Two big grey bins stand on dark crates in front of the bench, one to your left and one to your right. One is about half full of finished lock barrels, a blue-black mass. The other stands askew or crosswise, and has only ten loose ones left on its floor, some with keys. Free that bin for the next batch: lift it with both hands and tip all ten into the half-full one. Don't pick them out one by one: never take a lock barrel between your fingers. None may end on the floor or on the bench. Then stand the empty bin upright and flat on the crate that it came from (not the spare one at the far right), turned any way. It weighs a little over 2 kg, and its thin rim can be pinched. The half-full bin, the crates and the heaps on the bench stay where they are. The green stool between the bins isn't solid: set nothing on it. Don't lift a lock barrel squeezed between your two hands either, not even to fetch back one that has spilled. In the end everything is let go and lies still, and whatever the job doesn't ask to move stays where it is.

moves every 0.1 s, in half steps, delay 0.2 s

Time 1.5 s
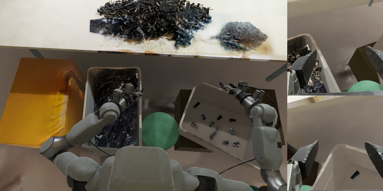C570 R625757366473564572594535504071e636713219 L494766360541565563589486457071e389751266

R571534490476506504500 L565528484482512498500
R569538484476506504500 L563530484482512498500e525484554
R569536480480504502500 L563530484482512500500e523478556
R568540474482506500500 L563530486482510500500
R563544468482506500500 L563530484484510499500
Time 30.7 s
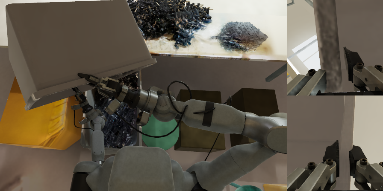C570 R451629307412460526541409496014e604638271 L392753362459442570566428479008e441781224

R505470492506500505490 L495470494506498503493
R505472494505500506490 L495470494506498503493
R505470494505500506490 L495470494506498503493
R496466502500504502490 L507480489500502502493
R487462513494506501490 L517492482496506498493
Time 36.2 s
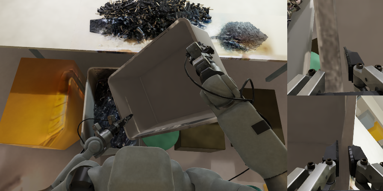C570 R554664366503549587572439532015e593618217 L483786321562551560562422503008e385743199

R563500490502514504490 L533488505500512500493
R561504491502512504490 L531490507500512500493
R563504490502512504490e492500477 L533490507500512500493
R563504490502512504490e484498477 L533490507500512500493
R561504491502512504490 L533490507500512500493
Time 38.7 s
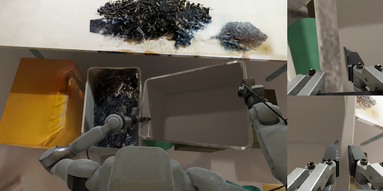C570 R626717347523569568593465505014e606628211 L510806319562576518578439487008e388755252

R558526495502508504490 L534496503498506502493e513492553
R556526497502508504490 L534498503498506502493e509486557
R556530495502506504490e530528499 L532498503498506502493
R556532495503506506490e532532499 L533498505498506502493
R556530495503506506490 L535498505498506502493
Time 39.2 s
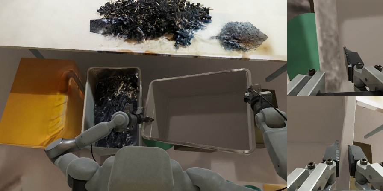C570 R638730342521573565596471501014e612633213 L515811319557581513582445485008e392756262

R556528497503506506490 L535496505500506502493e518490551
R554532499503506506490 L535498505500506502493e517484555
R554536497503506506490 L533498505498506504493
R554534497502506504490 L533498507498504504493
R554536499502504504490 L535500507498504502493
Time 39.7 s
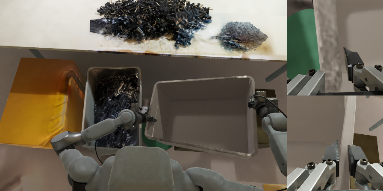C570 R649744339518576563598479497014e619640215 L520815319552585508585450482008e398756271

R552538501503504506490 L535500507500504502494e524490544
R552538501503504506490 L535500505498504502494e524484548
R552538503503506506490 L533500507500504502493
R553540505502506504490 L535500511500504502493
R553540505502506504490 L535500509500504502493
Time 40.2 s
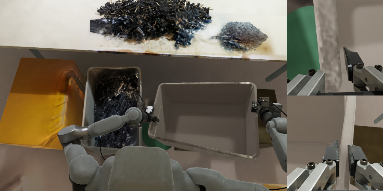C570 R659759336515578561599486494014e626649219 L524820320546589505588456480008e405755280

R551540506504504504490 L535498511500504502493e530488540
R551542508504506502490 L535498511500502502493e530484542
R551542508502506502490 L535500511500502502493
R549542512502504502490 L535500511498502500493
R549540514504504502490 L535500513498502500493
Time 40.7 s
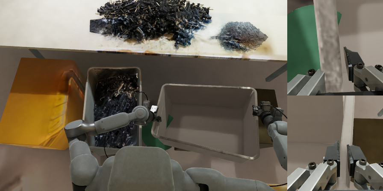C570 R668775335513579559599492490012e633662223 L528825321539592503590462478008e412754287

R548540516504506504490 L535500513500502502492e533486533
R548540518504506504490 L537500513500502502492e533484535
R548540520504504502491 L537500513500502502492
R546540520504504502491 L535500513
R544540520504504504492 L537500513500500500491
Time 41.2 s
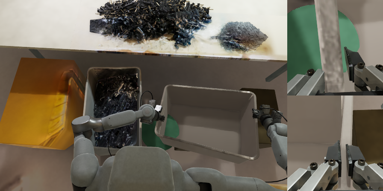C570 R677792336511580558599497487010e638679225 L533830323533594501592468477010e421753292

R546542520504504504492 L537500515500500502491e537484531
R546540520504506504492 L539498515500502502491e539480533
R544540522505506506493 L538500517502502502491
R538540527507504507494 L536506517500500502490
R536542523506504505495 L533506513500500502490
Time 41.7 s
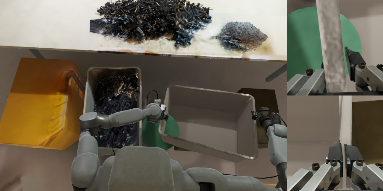C570 R685808337508581557599501485006e639700226 L538834326528596501593473476012e429752297

R528518518504504504500 L525498510e522484520
R525508516 L525494508500500498490e518480521
R529510515504504502497 L529492508500500498490
R525506510 L525490506
R525506508 L524492502
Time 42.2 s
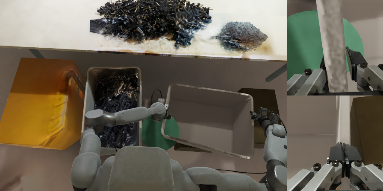C570 R688818340505581559598506484005e637716230 L541838328523597501594478476014e435750300

R523510508502502500497 L524494504500500498490
R523514506 L522496504e519484516
R516512501 L516498501e511482515
R514516495498502500497 L512498499498500500490
R514522495 L512500499
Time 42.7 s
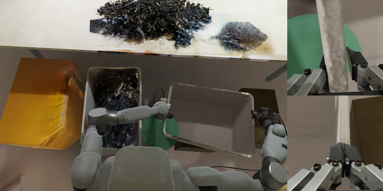C570 R691820343504580561598508483005e635722234 L543838329523597502595478476015e439749302

R513526493 L512502499
R513528489 L512502497
R513530487494504501497 L510502497
R513534485494504501497 L510502497500500500490
R510534481494504499497 L508502497e509490507
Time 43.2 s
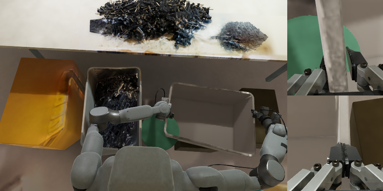C570 R692821344502579562598510484004e634725237 L545838330522598501595479477015e441748303

R500500500500500500497 L500500500
R500500500 L500500500
R500502496 L500500500
R502504496
R502504496
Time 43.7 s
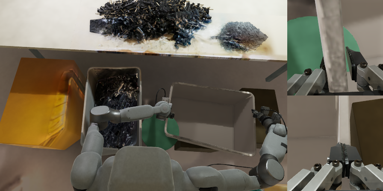C570 R693821344502578562598510484004e634725237 L545838330522598502595479476014e442746304

R502504496
R502502496498500500540 L500498498500500500532
R502500498498500500540 L500496498500500500532
R504490496500502500535 L500484498500498500527
R505480494500502498515 L498472502500498500509
R507466489 L498450504
R505454492 L496436504
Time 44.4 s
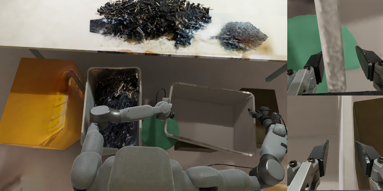C570 R692820343502579562598510484045e634723236 L545836329522598501595479477045e441745305

R507438487 L496410504
R505428486 L496392504
R503434486 L499398506
R501448488 L499414506e490446529
R499462490 L496436502e492446529
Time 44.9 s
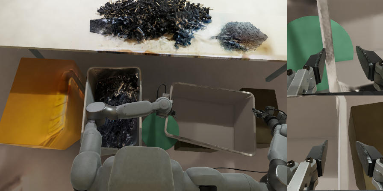C570 R693805341503578562598510483045e638712229 L544815329522598501595479477045e438739308

R503466492 L495446508
R504480496 L496472502
R506492497 L498488504
R506496499 L496498502
R506496499
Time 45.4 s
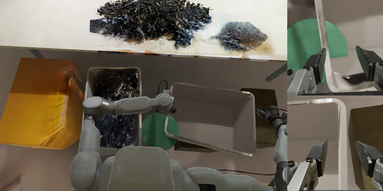C570 R692800339502579561598510484045e639704227 L543805329522598501595479477045e437732312

R506496499
R506496499
R506496499
R504496500
R504496500
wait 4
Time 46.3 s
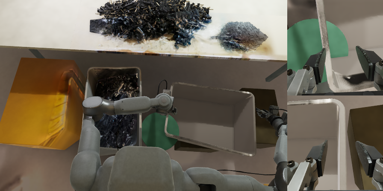C570 R692800339503579561598509484045e639704227 L543805329522598502595479477045e437732312

hold
hold
hold
hold
hold
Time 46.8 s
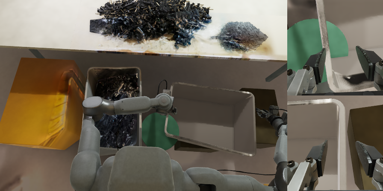C570 R692799339503579561598509484045e639704227 L543805329522598502595479477045e437732312

hold
hold
hold
hold
hold
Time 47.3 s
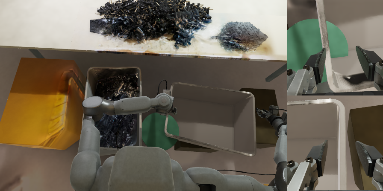C570 R692799339503579561598509484045e639704227 L543805329522598502595479477045e437732312

done
